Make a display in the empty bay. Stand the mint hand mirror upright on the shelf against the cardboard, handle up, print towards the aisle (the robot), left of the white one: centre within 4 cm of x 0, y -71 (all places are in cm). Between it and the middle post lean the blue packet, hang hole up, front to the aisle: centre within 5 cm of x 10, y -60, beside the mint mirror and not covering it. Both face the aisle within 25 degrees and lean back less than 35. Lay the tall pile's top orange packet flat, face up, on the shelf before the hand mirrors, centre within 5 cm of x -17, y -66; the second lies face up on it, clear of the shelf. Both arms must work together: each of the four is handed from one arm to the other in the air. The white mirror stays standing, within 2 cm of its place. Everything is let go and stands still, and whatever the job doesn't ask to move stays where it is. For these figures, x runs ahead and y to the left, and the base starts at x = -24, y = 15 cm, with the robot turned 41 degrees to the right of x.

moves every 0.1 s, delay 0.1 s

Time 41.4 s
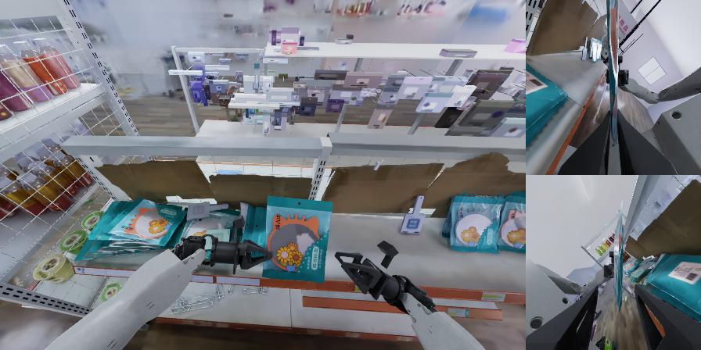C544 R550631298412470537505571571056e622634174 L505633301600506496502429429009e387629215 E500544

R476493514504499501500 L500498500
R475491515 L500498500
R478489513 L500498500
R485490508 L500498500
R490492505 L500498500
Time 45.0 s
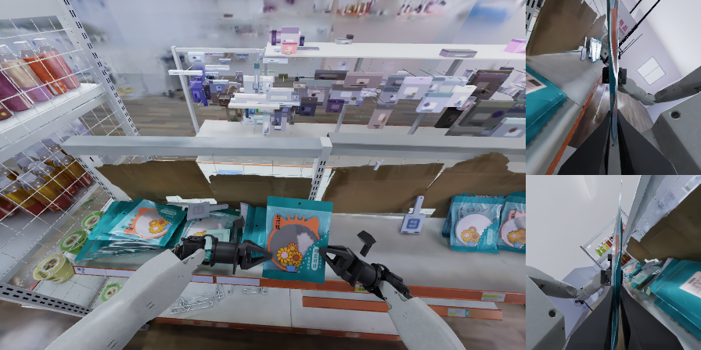C544 R538629304412468535505569573010e617640181 L505633301600506496501429429009e387629215 E500544

R500497499500500500491
R500497500 L500498501
R499497499
R500497500
R500498500
R500497500
R500498500
R500498500
R500498500
R500497500
R500498500
R500498500
R500498500
R500498500
R500498500
R500498500
R500498500 L500498500
R500498500 L500498500
R500498500
R500498500
R500497500
R500498500
R500498500 L500498500
R500497500 L500498500
R500498500 L500498500
R500498500 L500498500
R500498500 L500498499500500500529
R500498500 L500498499500500500529
L500497498500501499524
R501497501 L500497499500501500506
R501498500 L500498500
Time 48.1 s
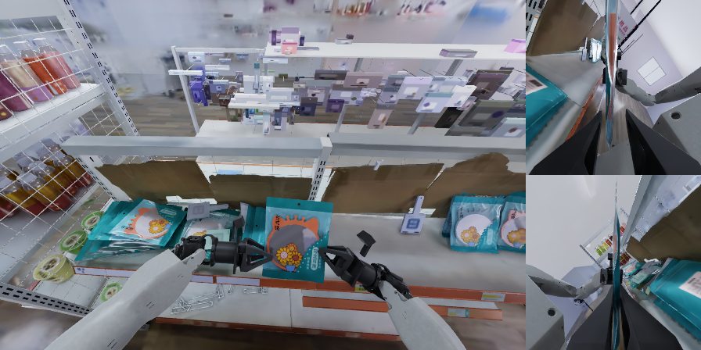C544 R538629304412469535505568573009e616640181 L505633301600505496501429430036e387628215 E500544

R500498500
R500498500
R500498500 L494498500
R500498500 L489498500
R505498499 L473498501500499500500
R511498498 L461499502499497500500
R525499494 L459503501496492500500e472468480
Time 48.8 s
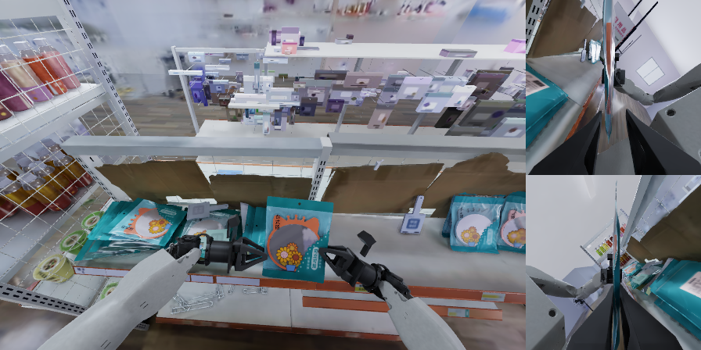C544 R539628304412468535504568573009e617639180 L497630301600504498501430429036e383625212 E500544

R521499496 L470506499495491500500e479474479
R526501494 L473509497494490499500
R516501495 L477507498495491499500
R531503495496507502492 L477507497494489498500
R522504497496507502492 L478507498495488499500
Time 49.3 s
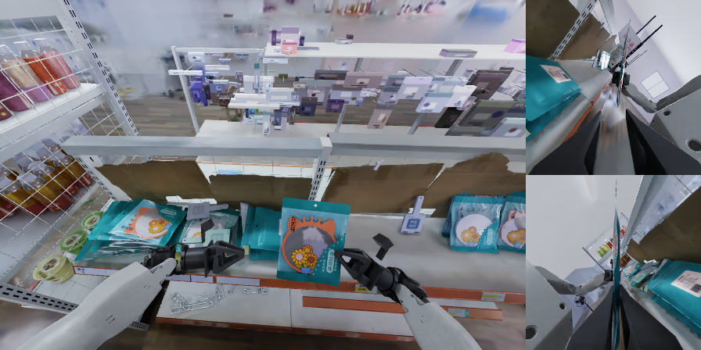C544 R550629302413468538505569572009e620636175 L483634302599502515511424436036e375615202 E500544

R533506494494510503492 L476505499494487498500
R519504495496506502492 L479508496493489499500
R530506496494513504492 L479509496493488498500
R518505497495509503492 L480508497494488499500
R529507496493514505492 L477507498494487498500
